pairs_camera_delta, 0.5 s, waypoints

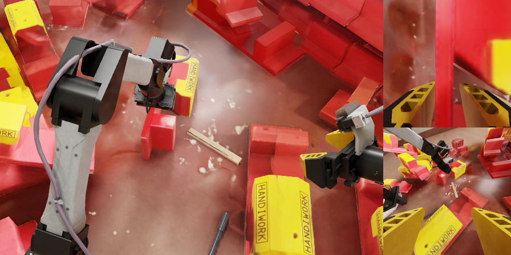R 236 40 767, -66 -20 72, 73 -42 54, 80. L -91 -71 1115, 3 20 98, 99 14 -6, 38. Camera 934, 0 -58 -81

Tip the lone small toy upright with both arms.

R: position x=-5 y=+1 z=+6 rotation rx=+0.9 ry=-1.1 rz=-0.9 grip=-1 | L: position x=-1 y=-8 z=-11 rotation rx=-0.1 ry=-0.1 rz=+0.1 grip=-38
